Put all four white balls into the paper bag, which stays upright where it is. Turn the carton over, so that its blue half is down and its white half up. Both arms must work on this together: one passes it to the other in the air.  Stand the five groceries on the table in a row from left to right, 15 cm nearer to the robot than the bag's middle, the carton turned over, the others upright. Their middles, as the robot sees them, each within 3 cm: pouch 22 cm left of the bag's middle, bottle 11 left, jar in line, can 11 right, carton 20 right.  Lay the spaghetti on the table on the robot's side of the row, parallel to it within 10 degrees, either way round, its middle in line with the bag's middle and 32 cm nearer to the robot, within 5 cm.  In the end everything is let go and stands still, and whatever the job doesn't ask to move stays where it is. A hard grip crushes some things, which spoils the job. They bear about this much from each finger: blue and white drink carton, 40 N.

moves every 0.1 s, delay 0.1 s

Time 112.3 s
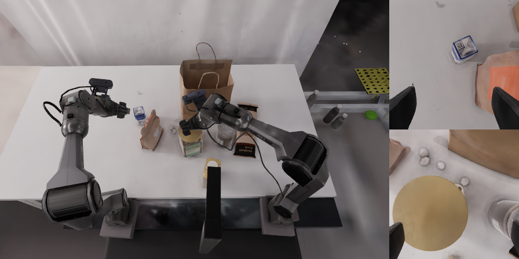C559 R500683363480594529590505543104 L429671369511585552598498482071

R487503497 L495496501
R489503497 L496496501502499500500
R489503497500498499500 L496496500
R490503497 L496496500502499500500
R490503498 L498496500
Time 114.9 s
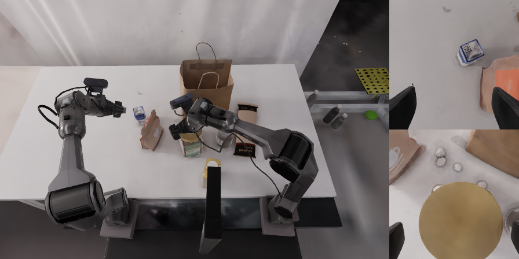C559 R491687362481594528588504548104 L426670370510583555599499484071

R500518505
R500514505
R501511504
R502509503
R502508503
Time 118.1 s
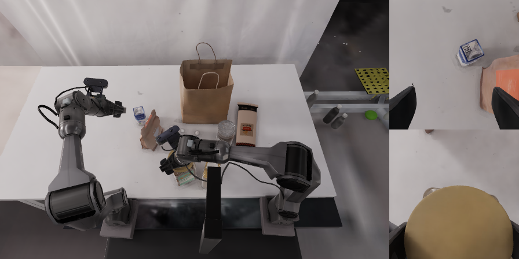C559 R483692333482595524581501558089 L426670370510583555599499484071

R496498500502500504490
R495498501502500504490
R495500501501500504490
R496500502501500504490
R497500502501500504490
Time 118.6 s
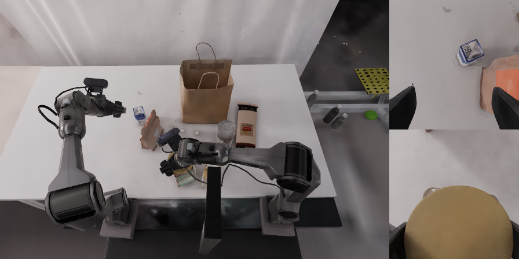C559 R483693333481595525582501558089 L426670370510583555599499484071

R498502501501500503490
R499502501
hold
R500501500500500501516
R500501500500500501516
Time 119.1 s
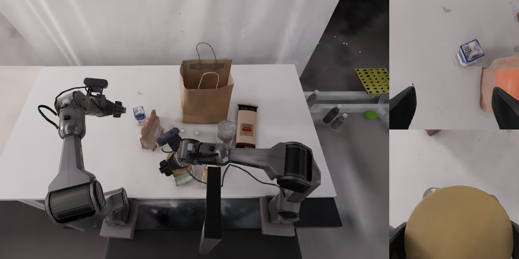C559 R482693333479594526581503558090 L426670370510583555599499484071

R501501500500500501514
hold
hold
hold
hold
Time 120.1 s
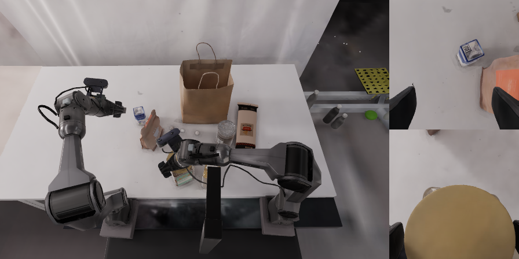C559 R482694333478594526581503558104 L426670370510583555599499484071

hold
hold
R501490499 L511503501500501500460
R502480497 L523505501500502500460
R503476499 L534509501499503500473
R503477500498500500500 L538511500499503500493
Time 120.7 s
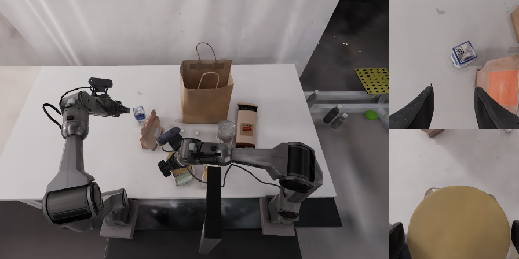C559 R482691333478594526582503557104 L432671370512583555598498481034

R503482500 L535511500
R509485507496500501482 L535511500499502501500
R515486513495500501482 L536512501499502501500
R518487517495501501491 L537513501499502501500
R526489517497502501500 L536516502499502501500
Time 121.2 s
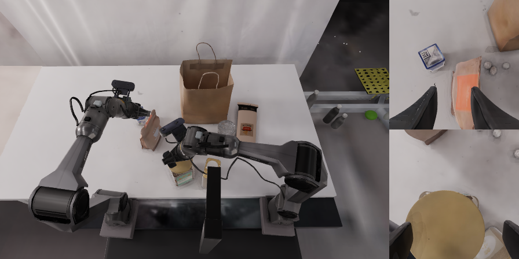C559 R486684337476594524583507556087 L448674370515583554597498476030

R533490516498503501500 L536517502499502502500
R538492516499503501500 L536518502499502502500
R527495510 L524514502
R527496509500502500500 L523517503499501502500
R531495510501503501500 L527521503500502502500
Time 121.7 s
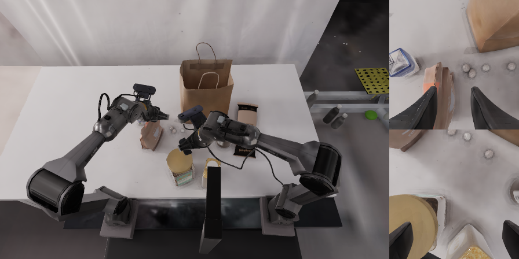C559 R499680344476594524585509551086 L462679370516584552596498473030

R537494513502505501500 L532525503500502502500
R527496509502503501500 L524520502
R527496509502503501500 L523521503500501502500
R531495511503503501500 L525525503500502503500
R538494514504504501500 L530530503500502503500
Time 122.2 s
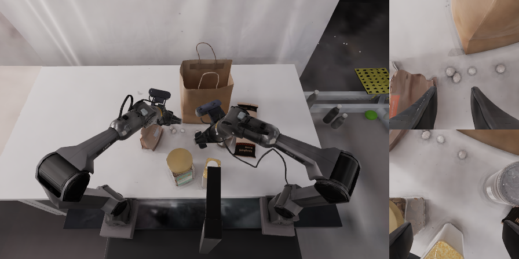C559 R512678349477593529589508545086 L474687371516584552596500470030

R528495510503503500500 L522524503500502503500
R527496509503503500500 L522524503
R531496511503504501500 L524526503500502502500
R538495513504505501500 L529530504
R527496509503503500500 L522522504
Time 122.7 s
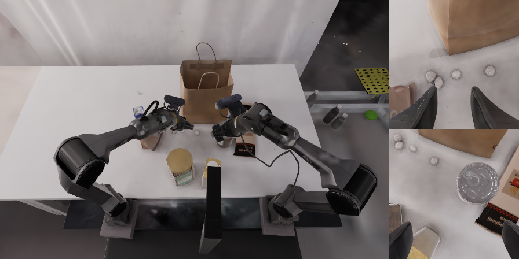C559 R527675355479591536592507538086 L484698371515585551595502468030

R527495509504503500500 L521520505501502501500
R530495510504504501500 L523519506502502501500
R537494512505505501500 L527522506502502501500
R526496509503503501500 L521516505
R526496509504503500500 L519514505502502501500
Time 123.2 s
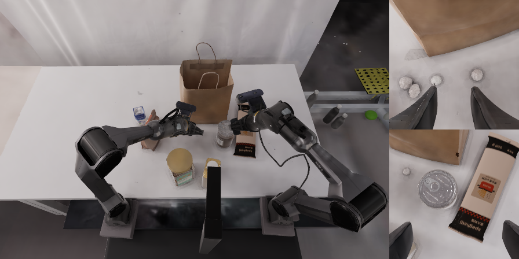C559 R542673359482588543595505531086 L492708372515585551594503466030

R528495510504504500500 L518514506
R531495511505505500500 L519515506
R528495510505504501500 L516513505
R522496508504503501500 L513510504501502501500
R517496506503502501500 L511507504
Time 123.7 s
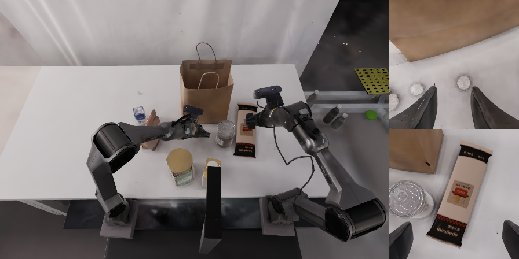C559 R555671364486586550597503523086 L499714373515585551594504465030

R512497505502501501500 L509505504
R509498504502501500500 L507504504
R507498504 L506503503
R506498504502501501500 L506503503
R506498504 L506503503
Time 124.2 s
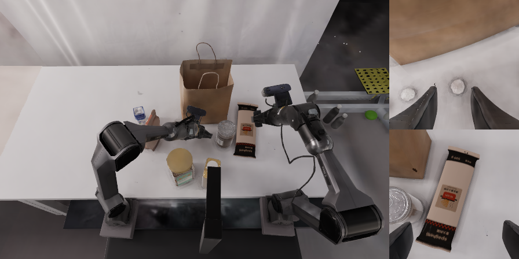C559 R561670365488584553598502519086 L501716374515585551593505465030

R503498503 L505502503
R503499503501500501500 L504501502
R503498503 L503500502
R502499503 L503500502
R499499502 L502500502
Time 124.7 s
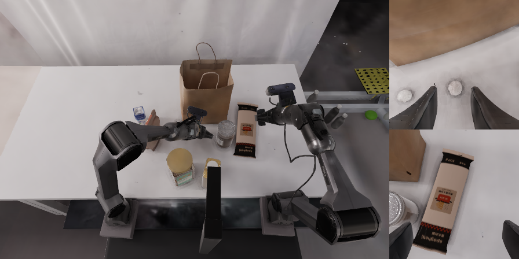C559 R564669366489584554598502517086 L501717374515585551593505465030

R498499502 L502500502
R497499501 L502500502
R497499501 L502500502
R497499501 L502500502
R497499502 L502500502
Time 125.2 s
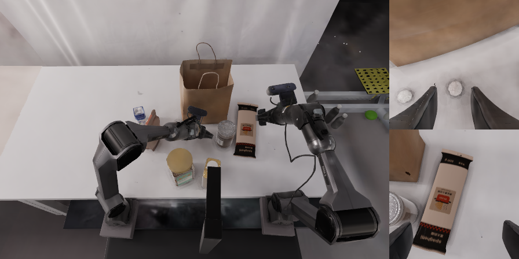C559 R565669366489584554598502517086 L502717374515585551593505464030

R497499501 L502500501
R498499501
R498499501
R498499501
R498499501
R498499501
R498499502
R498499501
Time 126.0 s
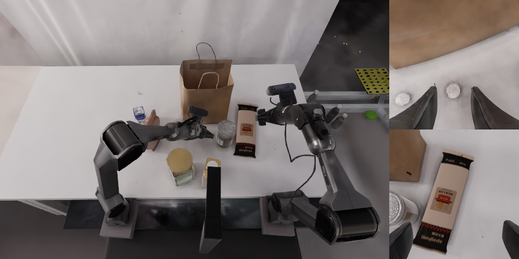C559 R564669366488583554598502518086 L502717374515584552593505464030

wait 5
L498497496
L497495491
L497494492
L495495494
L494502499
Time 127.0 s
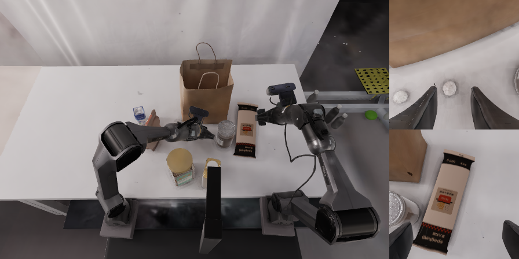C559 R564669366488583554598503518086 L503715373517584552593504463030

L494509501
L495518504
L496526507
L498529507
L498528507
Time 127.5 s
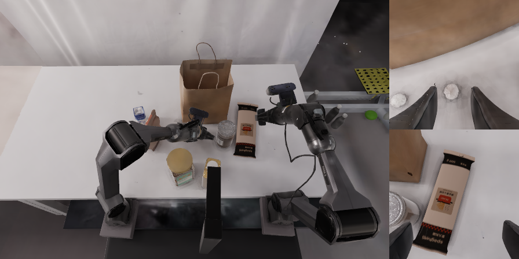C559 R564669366488583554598503518086 L503720375515584552593506464030

L498523506
L498520505
L498515502
L498512501499499500500
L497509500
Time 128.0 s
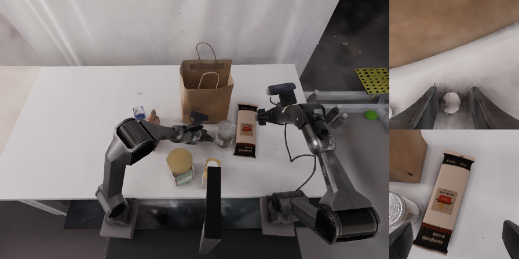C559 R564669366488583554598503518086 L503728377515584552593506463030

L497508499
L496508499
L496508498
L496508498
L496508498
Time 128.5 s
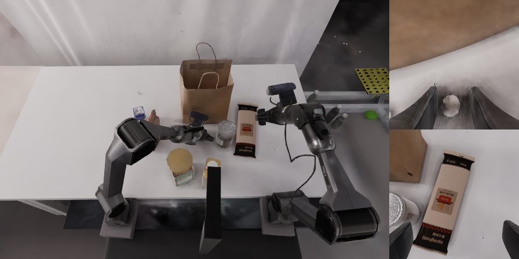C559 R564669366488583554598503518086 L503728377516583553593506464030

L496508498
L496508498
L496508498498500501495
L496508498498500501495
L496508498499500502494
L495508498499500502494
L495507498499499502494
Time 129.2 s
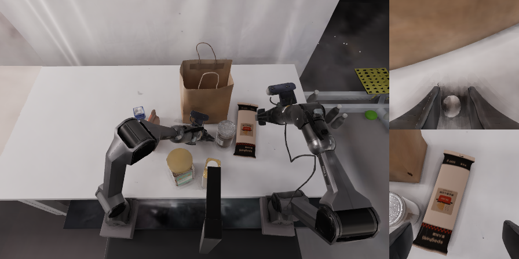C559 R564669366488583554598503518086 L504728377517583553593504463023

L494508498498499502494
L494507498498499502494
L493507498498499502494
L494507498498499502494
L494507498498499502495
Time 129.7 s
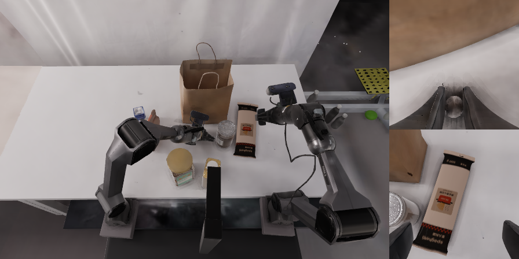C559 R564669366488583554598503518086 L504728377517583553593504463015

L494507497498499502495
L493496495498499502507
L492484492
L489467489498498500500
L488453486499498498500
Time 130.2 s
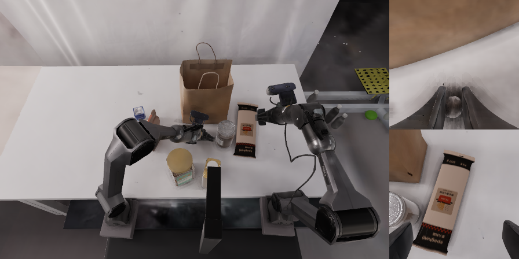C559 R564669366488583554598503518086 L504726376516584552593505464014

L486443487499497495500
L484440487498496494500
L482438491496496492500
L480437495495495490500
L481434500495495488500
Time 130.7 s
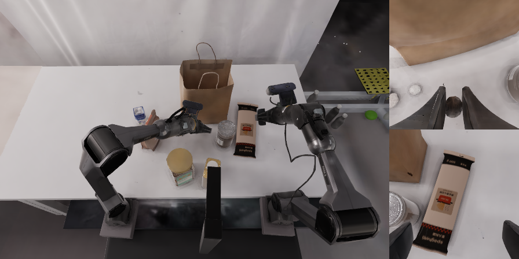C559 R564669366488583554598503518086 L499702372520584551595496469014

L483432502494496487500
L484432505494497487500
L485432506493497486500
L488433509493498484500
L491434511493498483500
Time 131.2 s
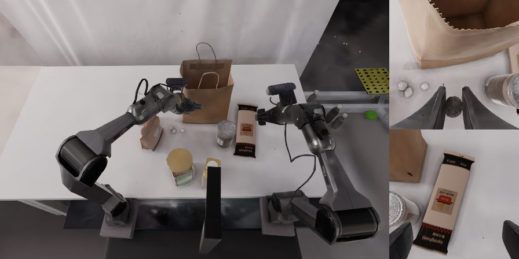C559 R564669366488583554598503518086 L493675376531583545595477477013

L499441516493500483500
L505449521493501483500
L514465525492502484500
L521476527492502484500
L522482524494503486500
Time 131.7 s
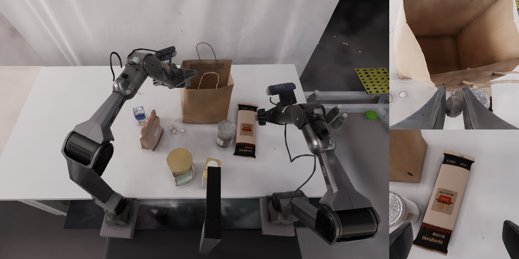C559 R564669366488583554598503518086 L495653386549578539587453484013

L526487523495503487500
L530489522495503487500
L531490520495503487500
L534494518494502487500
L537497516493502487500
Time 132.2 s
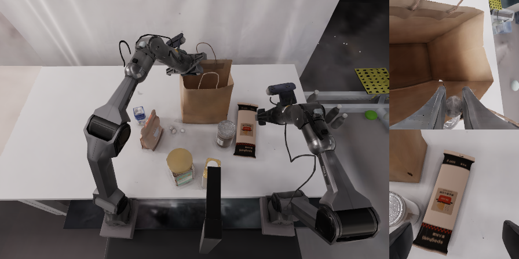C559 R564669366488583554598503518086 L507650397563571531577438486013

L534498512494502488500
L536505505493504490500
L537510500492505491500
L532520493491505495500
L525527487490505498500
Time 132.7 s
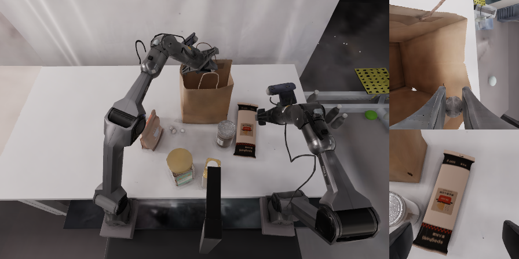C559 R564669366488583554598503518086 L520654402572565523568427491013

L515518488493504500500
L508523492494502503500
L504530495494501506500
L502534496494500507500
L501540497493500509500
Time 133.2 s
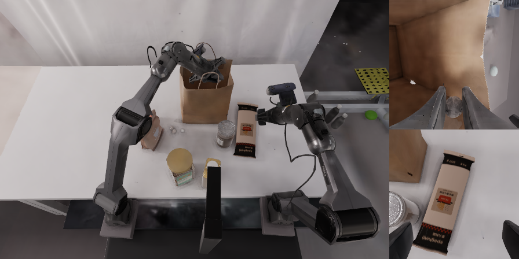C559 R564669366488583554598503518086 L525665400570570514571429496013

L500542497494499510500
L500540497494499510500
L500537497495499510500
L501531498496499508500
L500525497497499507500
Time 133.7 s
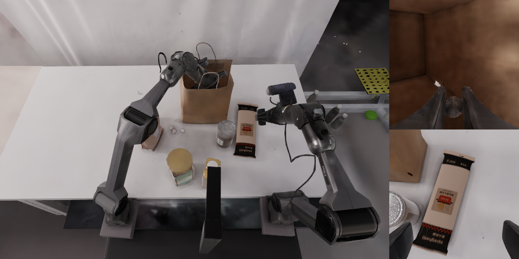C559 R564669366488583554598503518086 L525683399560580508580440504013

L500515497498500504500
L500512498498500503500
L501511498498500503500
L501510498498500503500
L501507497
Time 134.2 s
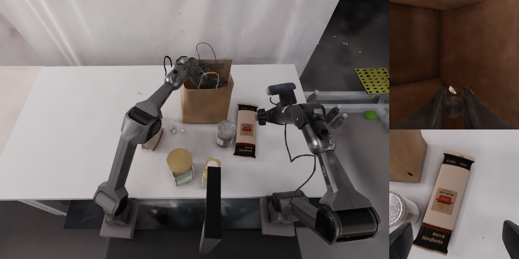C559 R564669366488583554598503518086 L525692399554584506584446507013

L501503497500500502500
L501503498
L501505498500500502500
L501506499
L501504499
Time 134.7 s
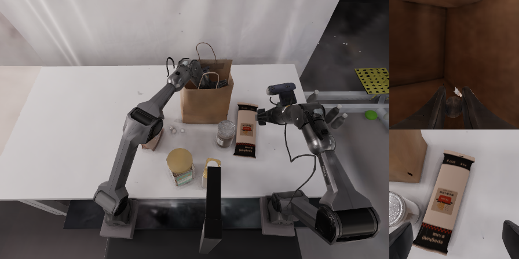C559 R564669366488583554598503518086 L525695399551586505586449507013

hold
L501498499500500500516
L502498499500500500516
L501497499500500500509
L502495499
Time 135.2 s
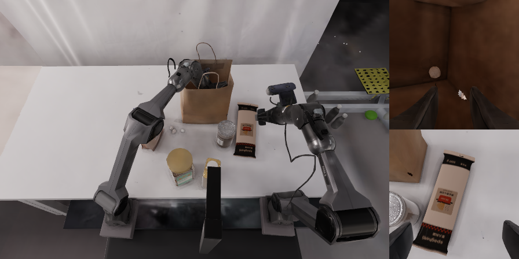C559 R564669366488583554598503518086 L525697399550587505586450508028

L501495499
L501495498
L501495498
L501495498
L501495498
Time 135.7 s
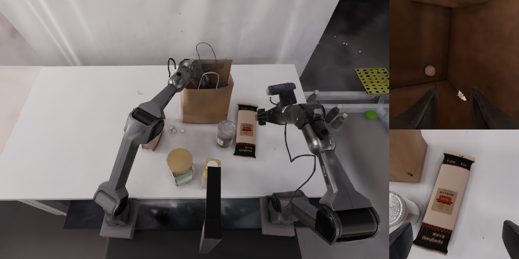C559 R564669366488583554598503518086 L525697399550587505586450508029

L501495498
L501495498
L501495498
L501495499
L501496499
L501496500
L501496500
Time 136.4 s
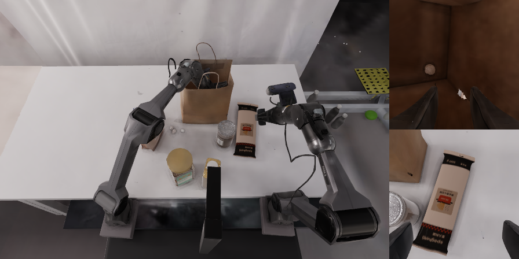C559 R564669366488583554598503518086 L525696399549587504586450508029

L501496500
L500496500
L500496500
L500497500
L500497500
L500496500
L500497500
L500497500
L500497500
L500497500
L500497500
L500497500
L500498500
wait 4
L500491500501501497500
L500480500502501494500
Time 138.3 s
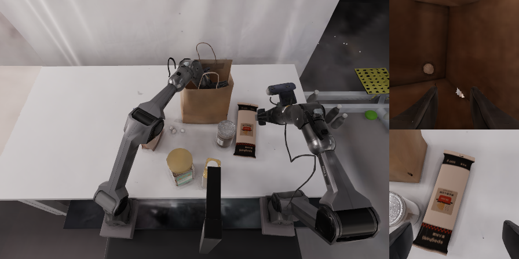C559 R564669366488583554598503518086 L525695398550587505586450508029

L500462501505502490500
L500449502507502487500
L499439504509502484500
L499434504509502483500
L499437504510502484500
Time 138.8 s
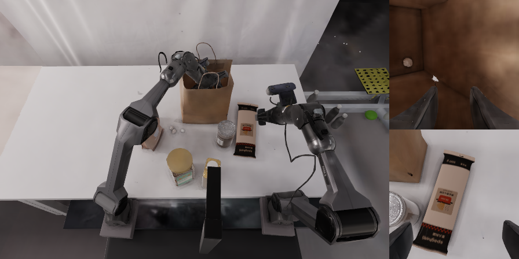C559 R564669366488583554598503518086 L526677397563578508578437502029

L499439504510501485500
L493444508511499489500
L487448513512496492500
L475459511512495498500
L466468506511494502500
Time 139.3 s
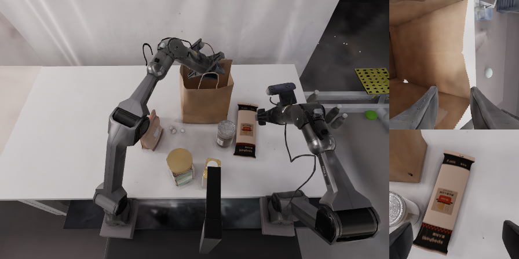C559 R564669366488583554598503518086 L524655399574565518567426493029

L472480504508495503500
L470491499507496507500
L466498493506496510500
L463499490507496511500
L461501487507495512500
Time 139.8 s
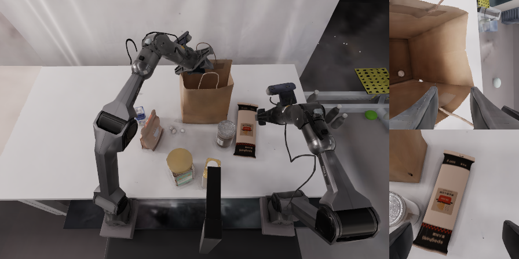C559 R564669366488583554598503518086 L512648397568568528573432491029

L462504484508495513500
L465506483507496513500
L469512481507497514500
L473517478507497514500
L479518479506497513500
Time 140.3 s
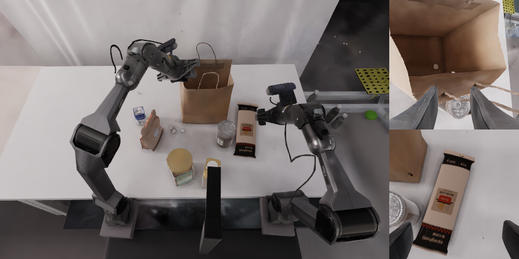C559 R564669366488583554598503518086 L497651388553577536584447490029

L485524481506497512500
L488529483506497512500
L490532485506498512500
L493535489506498512500
L495538493507498511500
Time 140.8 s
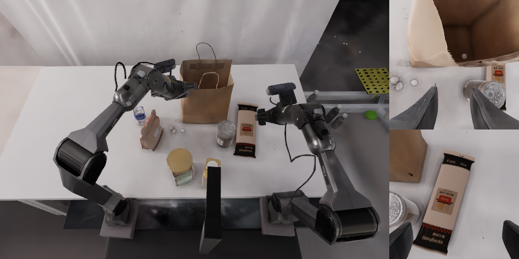C559 R564669366488583554598503518086 L491663378538583542592463489029

L496540495507498511500
L497541498507499511500
L498541500506499511500
L499541501506499510500
L499543503505499510500
